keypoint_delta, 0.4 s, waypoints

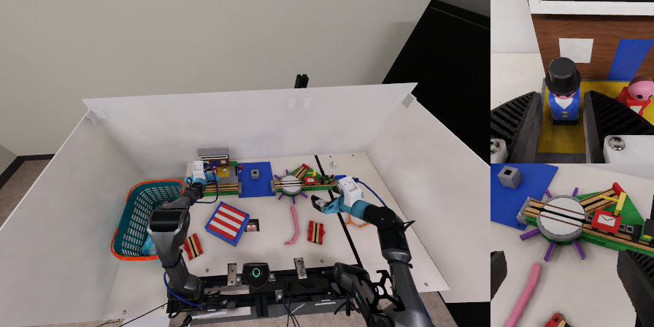R 309 657 359, -30 65 70, 92 0 39, 89. L -227 804 580, -4 53 85, 100 0 5, 31. Camera 866, -1 79 62, 100 1 0

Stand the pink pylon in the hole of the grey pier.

R500500500496500498504500501 L502491487504501500495501500
